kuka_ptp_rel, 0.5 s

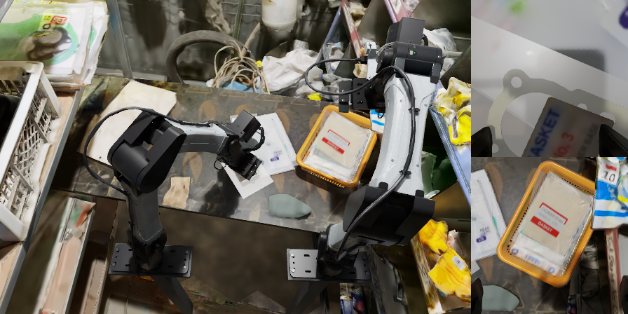R joints -13 78 99 -83 -5 -11, 281 -280 311, 47 -2 -88, -1 -100 2, 98. L joints -39 102 56 -23 -1 -3, 292 -3 21, 28 -20 -94, -58 -81 0, 75. Camera -255 -11 883, 56 3 -83, 4 -100 -1

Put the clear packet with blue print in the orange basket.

L: PTP_REL {A1 -4.29, A2 -13.16, A3 -14.95, A4 1.76, A5 -3.53, A6 -10.76}
